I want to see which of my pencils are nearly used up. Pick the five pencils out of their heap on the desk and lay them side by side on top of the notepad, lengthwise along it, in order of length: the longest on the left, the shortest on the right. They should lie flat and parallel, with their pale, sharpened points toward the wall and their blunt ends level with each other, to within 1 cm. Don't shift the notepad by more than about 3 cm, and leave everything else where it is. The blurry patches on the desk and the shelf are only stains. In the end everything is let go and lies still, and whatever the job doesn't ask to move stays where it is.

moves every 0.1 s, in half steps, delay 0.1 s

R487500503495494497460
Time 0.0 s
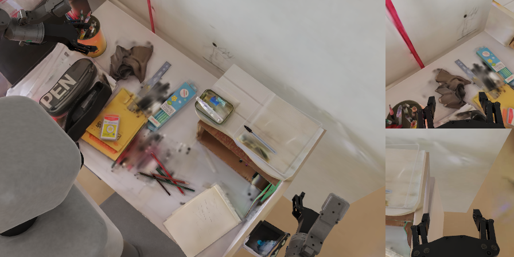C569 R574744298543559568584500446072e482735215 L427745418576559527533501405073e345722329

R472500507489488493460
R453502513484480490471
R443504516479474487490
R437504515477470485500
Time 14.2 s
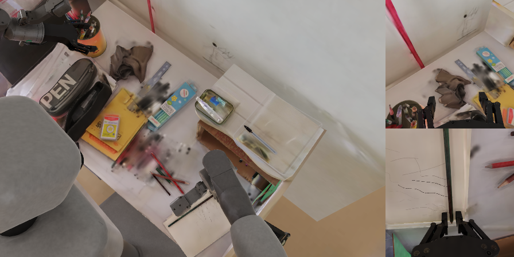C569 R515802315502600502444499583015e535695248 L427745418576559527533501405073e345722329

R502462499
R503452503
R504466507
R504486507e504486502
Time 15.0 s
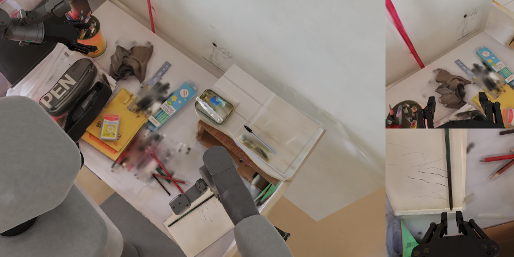C569 R515794315502600502444500583015e537691247 L427745418576559527533501405073e345722329

hold
R490498500500488500500
R481496502500476500500
R475492505498466501500
R473492504498462501500
R471494506500462500500
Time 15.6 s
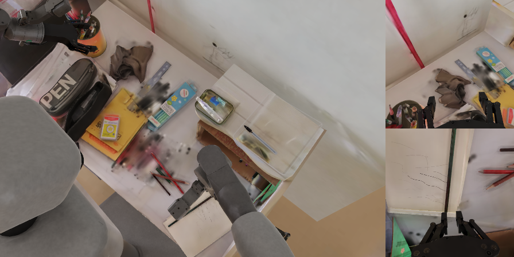C569 R511793315501600501430500571015e537690249 L427745418576559527533501405073e345722329

R468496503500462500500
R467496504499460498500
R468496505499460498500e497488528
R468496505500460500500
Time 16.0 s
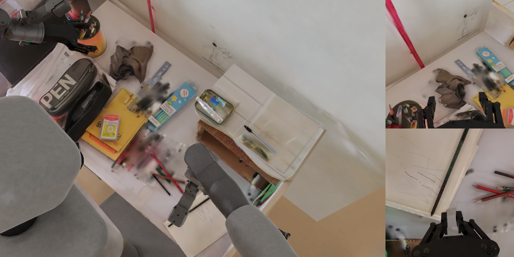C569 R504792316501600501413500549015e536688254 L427745418576559527533501405073e345722329

R471496503500460500500
R468498503498460501500
R468498503497460500500
R470498504499460498500
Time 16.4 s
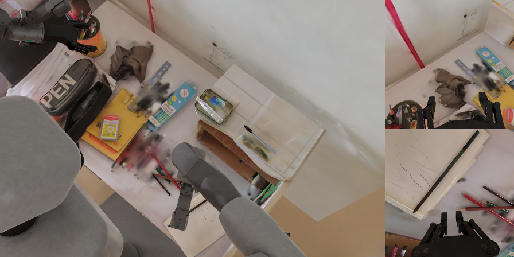C569 R498792317500600501402500521015e535687259 L427745418576559527533501405073e345722329

R468498505500460500500
R468500503498462501500
R468500503498462501500
R468500503500460500500
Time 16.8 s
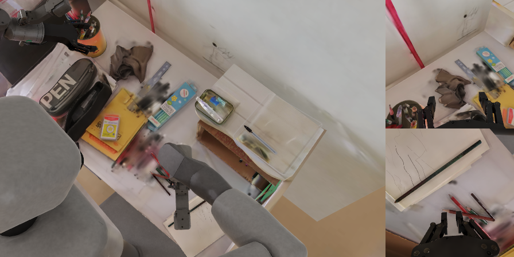C569 R491792318500600501400500492015e533686264 L427745418576559527533501405073e345722329

R468500503499460498500
R468500503499460498500
R470500504500464500500
R482500500498478501500e490474529
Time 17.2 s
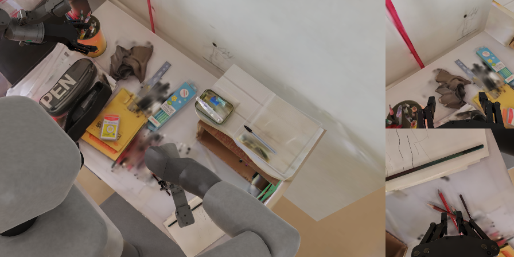C569 R484792319500600501407500464015e531685269 L427745418576559527533501405073e345722329

R486500499500480500500e490466535
R493500504500478497500
R488500502499480498500
R491500502499484498500
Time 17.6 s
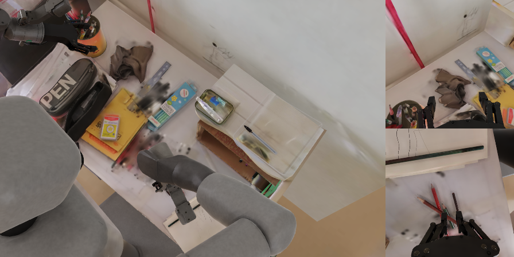C569 R480792319499600500413499450015e529681275 L427745418576559527533501405073e345722329

R491500502500486500500e489476525
R490500500500484500500e488474526
R494500502500482497500
R493500501499488498500
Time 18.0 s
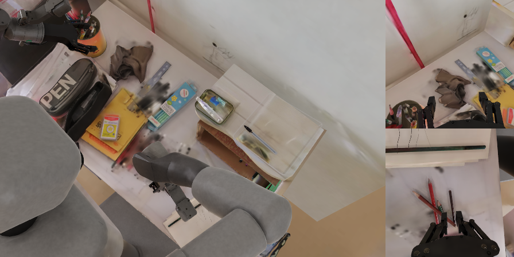C569 R478792320499600500420499441015e526678279 L427745418576559527533501405073e345722329

hold
R504500502
R504500499
hold
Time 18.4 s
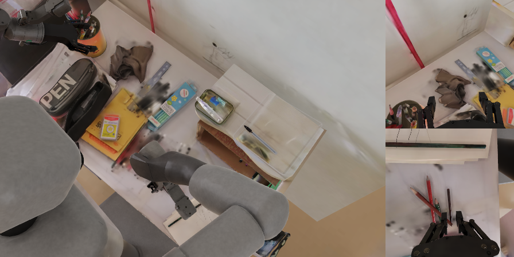C569 R477792320499600499422499438015e525678280 L427745418576559527533501405073e345722329

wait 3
R500522503
R497546505
R493552501
R495548497
R496536498
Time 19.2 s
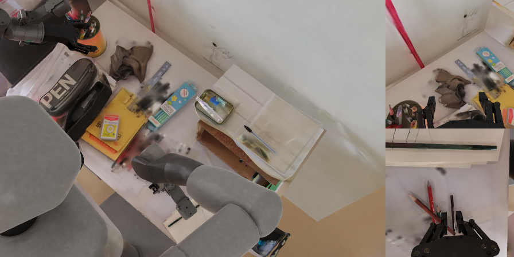C569 R478800321500600500422500437015e523682282 L427745418576559527533501405073e345722329

R495526497e498530491
R496514498e503526487
R500500500500500500500
R500500500500500500500
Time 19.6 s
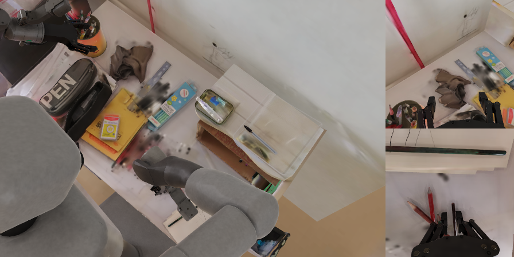C569 R478803320501600499423501437015e522685281 L427745418576559527533501405073e345722329

R500492500
R498490501
R498494504
R497496505
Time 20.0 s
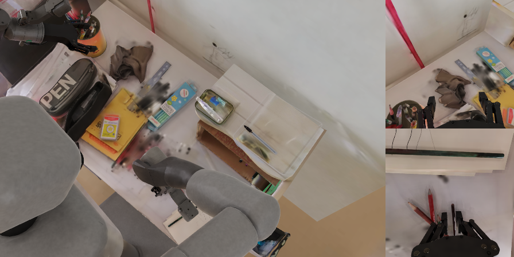C569 R479803320502600499423501436014e523685280 L427745418576559527533501405073e345722329

R497496505
R497496505
R494496502503504503500
R490498498502506506500
R490502498501504504494
R493504501500502503494
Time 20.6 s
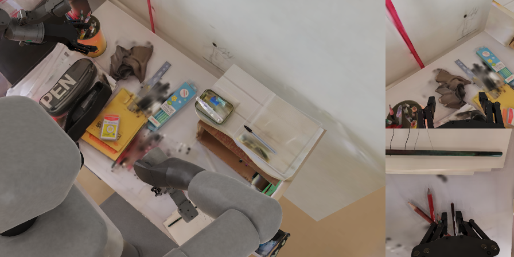C569 R479802319500600500422500438014e524685279 L427745418576559527533501405073e345722329

R496504501
R497506503
R496506501
R496506501
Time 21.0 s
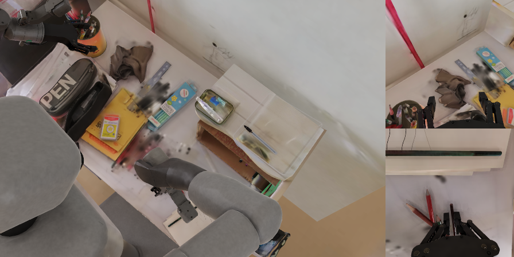C569 R478803320500600500421499439008e524686279 L427745418576559527533501405073e345722329

R496504501500498500492
R497504500500498500492
R497502497
hold
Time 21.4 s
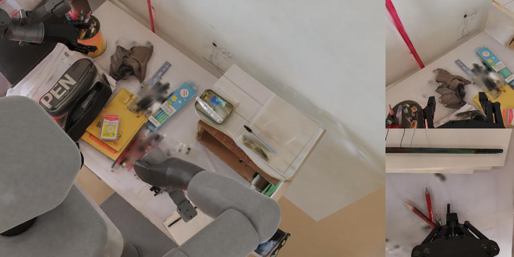C569 R478803320499600500421500438000e523686280 L427745418576559527533501405073e345722329

R499498496
R497494497
R496494495
R495496494
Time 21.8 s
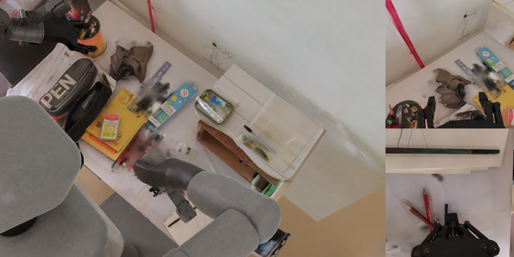C569 R477803319499600500422499438000e524686279 L427745418576559527533501405073e345722329

R491494492
R485494491
R484484493
R485476494
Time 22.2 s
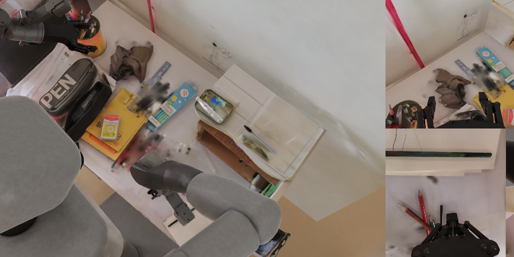C569 R476802317500600499422500438000e524686279 L427745418576559527533501405073e345722329

R492464499
R497456503
R498454507
R498456507e506458508
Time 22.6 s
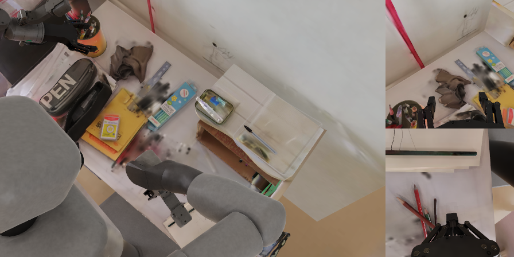C569 R474796315500600499422499438000e526684278 L427745418576559527533501405073e345722329

R501472507e502466509
R505490506
hold
hold
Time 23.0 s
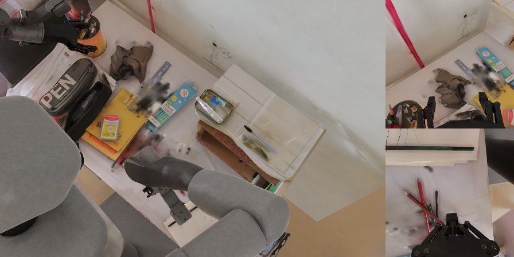C569 R474791316499600500421499438000e526679279 L427745418576559527533501405073e345722329

hold
R501500502500512500500
R501500504500524500500
R495498509501532502500
R493496514501538502500
R493498514501540502500
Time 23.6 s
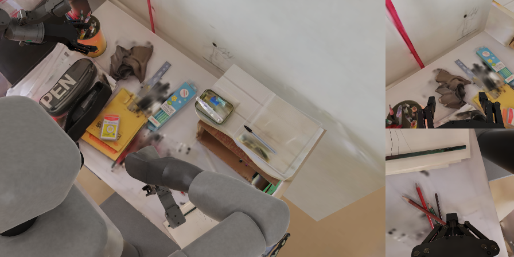C569 R474791316500600499411500454000e527682277 L427745418576559527533501405073e345722329

R494498515503538500500
R496498514501538502500
R496496514501540502500
R496498514501540502500
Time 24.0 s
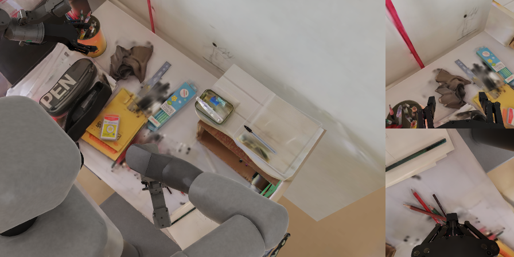C569 R474791318500600499402500481000e527684276 L427745418576559527533501405073e345722329

R495498512501538502500
R497498513501540502515
R495498512501540502515e500524487
R495498512501538502513e498522488
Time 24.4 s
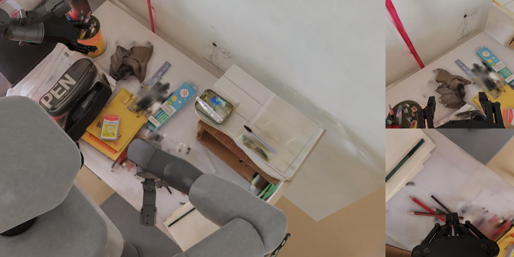C569 R474791320500600500401500510007e526687275 L427745418576559527533501405073e345722329

R492498512501540502500
R496498514501540502500
R495498512501538502500
R497498513501540502500
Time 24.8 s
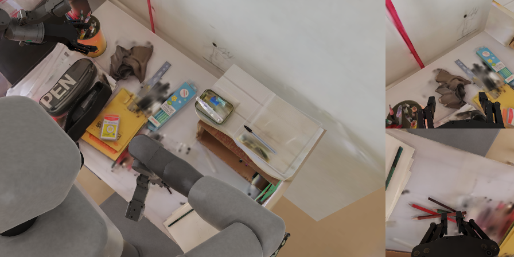C569 R473791322500600500407500538015e526691274 L427745418576559527533501405073e345722329

R496498511501540502500e498496507
R496498511501540502500e496490511
R502500512500536500500
R500502510500538500500
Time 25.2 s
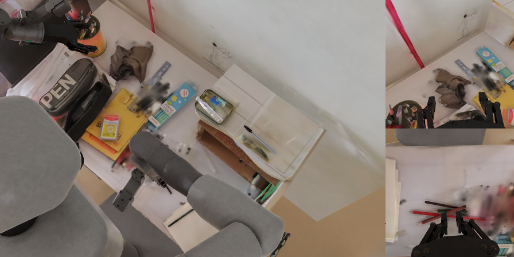C569 R472791323499600501423499563015e526692274 L427745418576559527533501405073e345722329

R496500511500540500500
R493498511501540502500e496498508
R493498514501538502500e496492511
R502498512502536499500
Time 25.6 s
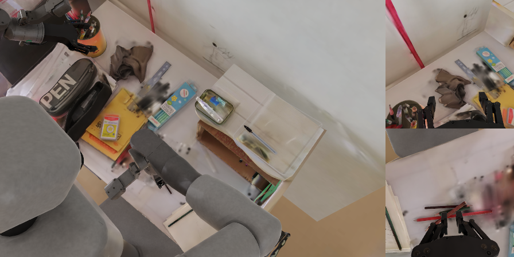C569 R471792325499600501445499583015e525693274 L427745418576559527533501405073e345722329

R499500508500538500500
R495498509500540503500
R495498512501540502500e495502507
R496498511501540502500e496498508
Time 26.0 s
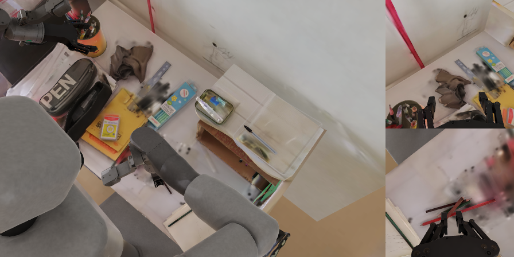C569 R471792326500600500471500596015e524695274 L427745418576559527533501405073e345722329

R500500513502536499500
R499502511500538500500
R492498512501540502500
R493498514501540502500
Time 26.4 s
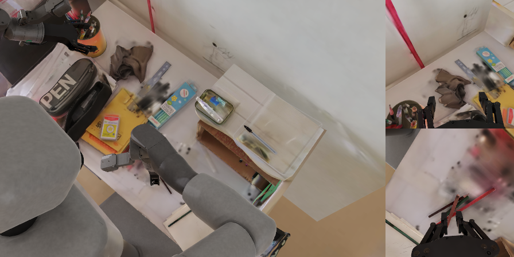C569 R472792328501600500499500600015e523697274 L427745418576559527533501405073e345722329

R492498512501538502500
R495498512501534502500e494510499
R493498511501530504500e494508499
R499498511501516502500
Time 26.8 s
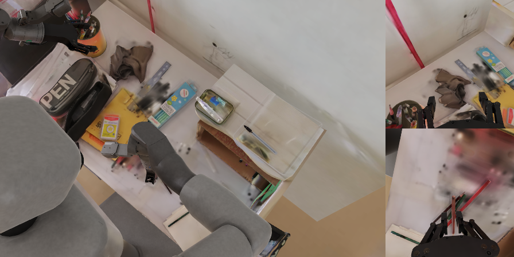C569 R471792329500600500525500597015e521700274 L427745418576559527533501405073e345722329

R498498507
R498496504
R498496504
R498498504
R498498504
hold
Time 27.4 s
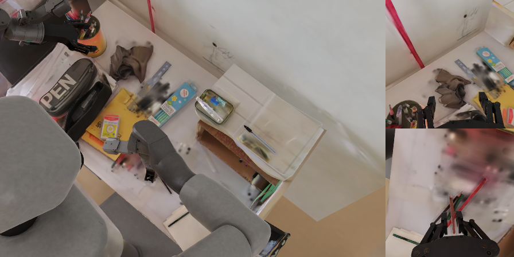C569 R471792329500600500529500596015e521700274 L427745418576559527533501405073e345722329

hold
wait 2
R504516502
R507532502500498500500
R506538501
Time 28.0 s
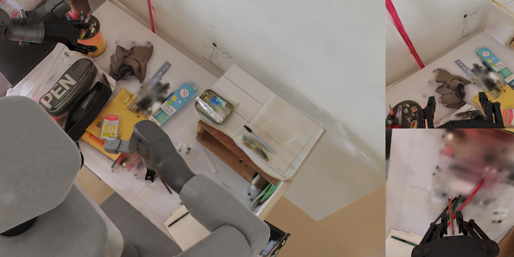C569 R471794330499600501530499595015e521701273 L427745418576559527533501405073e345722329

R502538496
R501530494
R499522493
R501518494
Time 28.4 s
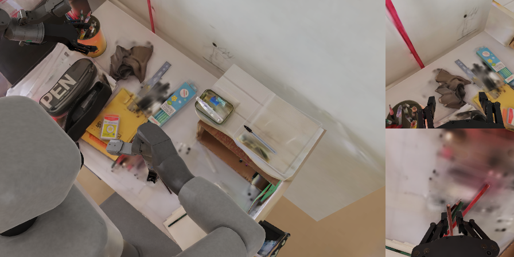C569 R471800331499600501530499596015e519704273 L427745418576559527533501405073e345722329

R501516494
R501514494
R501512494
R499508496499496498485
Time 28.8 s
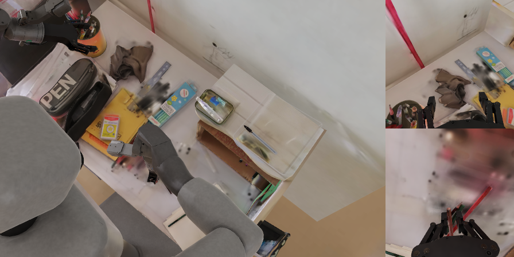C569 R471802331499600501530499595015e518705273 L427745418576559527533501405073e345722329

R500506497499496498485
R501506494499498498493e498508494
R503504495e499508493
R499494496
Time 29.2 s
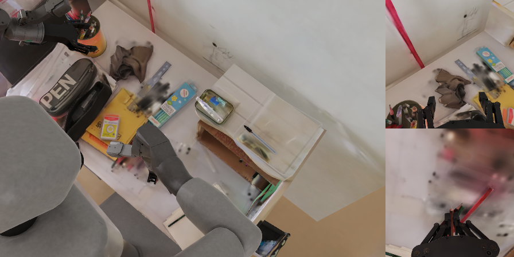C569 R471802331500600501528499596005e517706273 L427745418576559527533501405073e345722329

R499486496
R502470499
R504458502
R505456503
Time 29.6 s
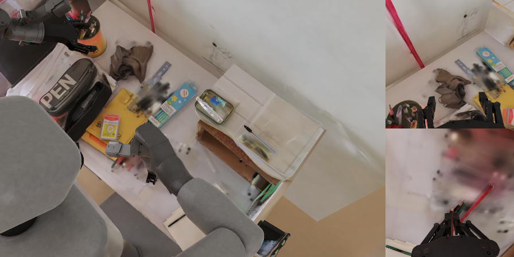C569 R471799330500600500528500596005e519705273 L427745418576559527533501405073e345722329

R504460502
R503476503
R503490503
hold
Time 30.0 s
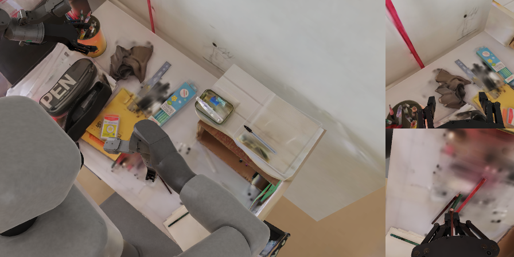C569 R471793330500600500528500596005e521701273 L427745418576559527533501405073e345722329

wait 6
R507500484502490499497
R515502464502482499497
R524506444500472497497
R529506435500466497497
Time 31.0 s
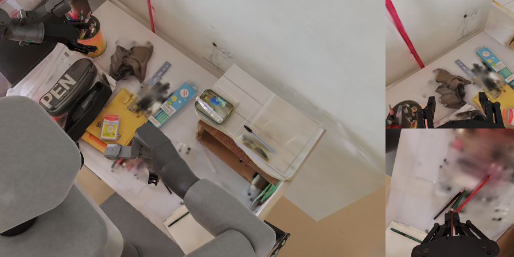C569 R473792326500600502520498598005e524699270 L427745418576559527533501405073e345722329

R532506429500464497497
R531506428500464497497
R520506452499478498497
R520504452497478497497e520470483
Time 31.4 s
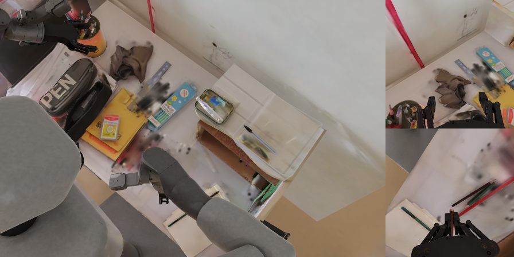C569 R479792314501600503496497600005e531694262 L427745418576559527533501405073e345722329

R526504440500468497497e524462475
R522506451499476496497
R522506451497478497497
R524504438500468497497
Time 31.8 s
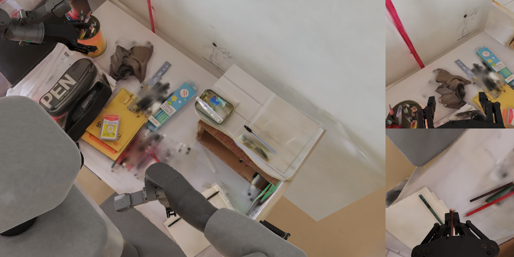C569 R483793305502600503479497598004e535688258 L427745418576559527533501405073e345722329

R520504449499478498497
R518508449496478498497
R526510440499468496497
R520510449497478497497e511492463
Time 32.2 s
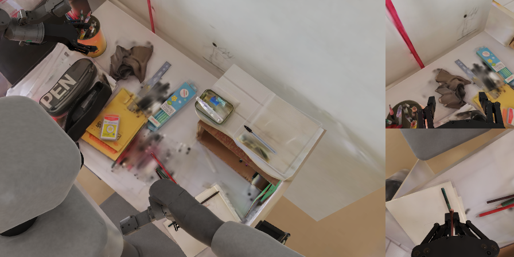C569 R487793295503600504460497592004e538684252 L427745418576559527533501405073e345722329

R516516456497482500497e506504464
R511526454500476500497
R510536458497482500497
R504540473496492498497
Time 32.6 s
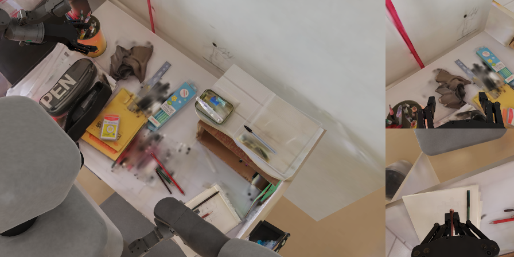C569 R491797288504600505446498584005e539683246 L427745418576559527533501405073e345722329

R503534487e493536479
R498526488e494536474
R495516494
R496508498
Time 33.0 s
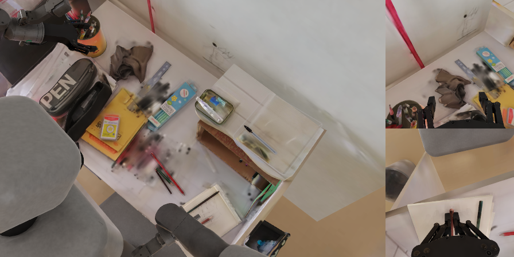C569 R491802285505600504444499583005e538687243 L427745418576559527533501405073e345722329

R497502500500500503514
R497502500500500503512e499510486
R499490498500500500509e500506482
R497478500
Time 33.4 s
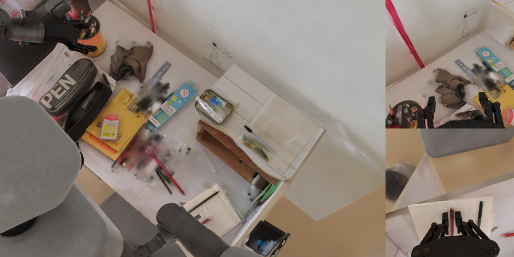C569 R491802285504600503444499583013e538688242 L427745418576559527533501405073e345722329

R497462500
R500452503
R500470503
R500490503
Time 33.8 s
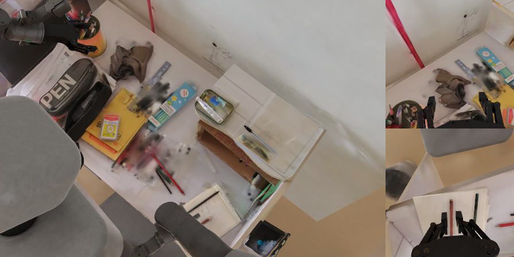C569 R491795285504600503445500583015e539686239 L427745418576559527533501405073e345722329

hold
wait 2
R512510508498502504500
R523520515494504508500
R524526516497504505500
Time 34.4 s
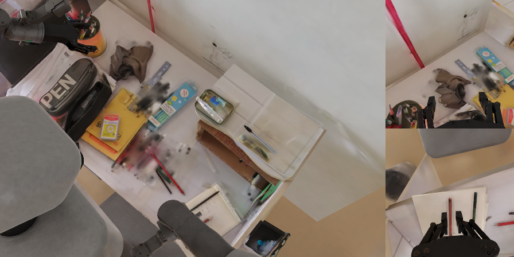C569 R492796285502600502445499584015e539685239 L427745418576559527533501405073e345722329

R516528513500502503500
R504524502
R500518500
R496514498
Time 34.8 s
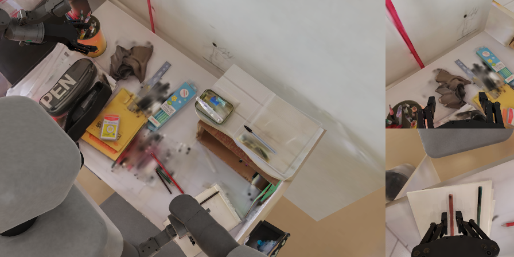C569 R495800288500600501447499585015e539686240 L427745418576559527533501405073e345722329

R496514498
R496512498
R497512497
R497510497498498501485
